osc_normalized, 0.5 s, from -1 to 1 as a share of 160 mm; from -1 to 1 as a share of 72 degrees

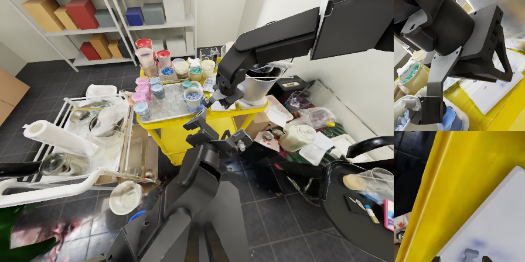R 546 -103 34, 8 -12 -99, 85 52 0, 22. L 397 -33 132, 93 -33 -16, -36 -70 -62, 99. Base. Camera 219 26 408, 48 -1 -88, -3 -100 0

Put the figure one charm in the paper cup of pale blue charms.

[0.023, -0.007, 0.009, 0.006, -0.002, -0.013, 0.54, 0.000, 0.000, 0.000, 0.000, 0.000, 0.000, -0.98, 0.000, 0.000, 0.000]
